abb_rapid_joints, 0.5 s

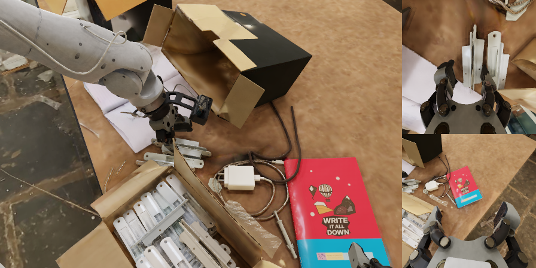R joints -78 -50 111 -126 -38 -4 78, 458 -338 260, 79 22 -57, 29 -96 2, 121. L joints -17 -71 55 -66 -11 -25 -18, 534 144 28, 18 -34 -92, -89 -45 -1, 56. Camera 196 -203 714, 46 37 -81, 63 -78 0
T_ROB_R: MoveAbsJ [-77.7,-50.4,110.6,-126.1,-37.5,-4.1,77.8], vmax, fine, tool0;
T_ROB_R: g_MoveTo 120.6;
T_ROB_L: MoveAbsJ [-17.1,-71.3,54.8,-65.9,-10.9,-25.3,-18.5], vmax, fine, tool0;
T_ROB_L: g_MoveTo 55.8;

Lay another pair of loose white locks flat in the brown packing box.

T_ROB_L: MoveAbsJ [-17.6,-71.4,54.6,-67.4,-11.2,-23.8,-18.7], vmax, fine, tool0;
T_ROB_L: g_MoveTo 66.1;
